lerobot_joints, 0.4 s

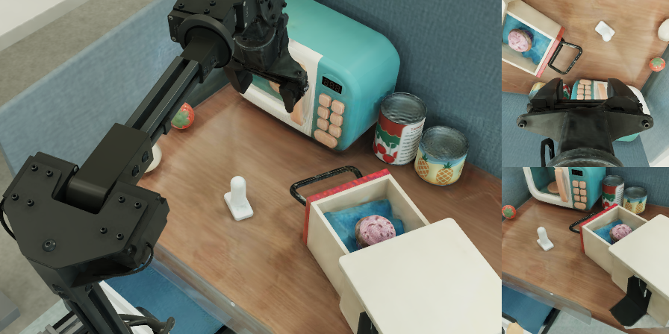R joints 21 -12 10 -1 73 7, 280 96 237, 28 5 -96, -22 98 -1, 52. Camera -160 -306 763, 48 47 -74, 70 -72 0
{"j1.pos": 20.5, "j2.pos": -12.0, "j3.pos": 9.5, "j4.pos": -1.5, "j5.pos": 73.4, "j6.pos": 7.2, "grip.pos": 100}

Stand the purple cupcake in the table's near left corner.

{"j1.pos": 8.5, "j2.pos": -7.8, "j3.pos": 9.2, "j4.pos": 4.5, "j5.pos": 74.6, "j6.pos": -22.1, "grip.pos": 100}
